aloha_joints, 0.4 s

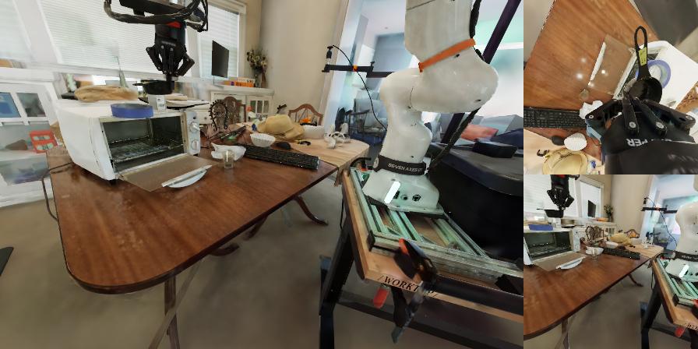R joints 34 24 -25 -86 9 118 87, 700 160 295, 16 1 -99, 97 19 16, 3. Camera 263 657 310, 24 -87 -43, -95 -30 7
[0.597, 0.421, -0.445, -1.504, 0.161, 2.054, 1.513, 0.04]

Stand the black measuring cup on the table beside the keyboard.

[0.656, 0.146, -0.477, -1.959, 0.067, 2.275, 1.536, 0.00]
